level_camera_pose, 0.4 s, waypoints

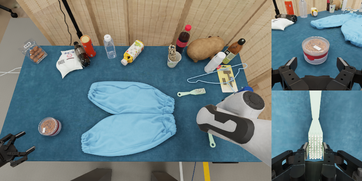R 379 791 147, 0 100 -1, -100 0 -5, 29. L -507 758 43, 64 42 64, 70 0 -71, 85. Camera 837, 0 93 37, 100 0 0
R595698287500600499400500495029 L373690261564542564570500429085

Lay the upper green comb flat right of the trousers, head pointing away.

R594703286500600500400500501000
